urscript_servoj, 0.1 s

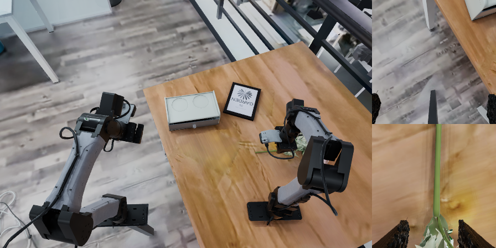R joints -14 90 57 -58 0 -103, 248 -359 67, -2 0 -100, 100 -3 -2, 45. L joints -11 68 70 -68 1 0, 256 245 221, 40 -9 -91, -22 -98 1, 94. Camera -143 29 952, 51 0 -86, -2 -100 -2
servoj([-0.2398, 1.5775, 1.0032, -1.0112, 0.0019, -1.7956]) # right
rq_move(134) # right
servoj([-0.1992, 1.1797, 1.2145, -1.1848, 0.0133, 0.0076]) # left
rq_move(0) # left

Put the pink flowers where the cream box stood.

servoj([-0.2363, 1.6230, 0.9540, -0.9084, 0.0037, -1.7885]) # right
rq_move(130) # right
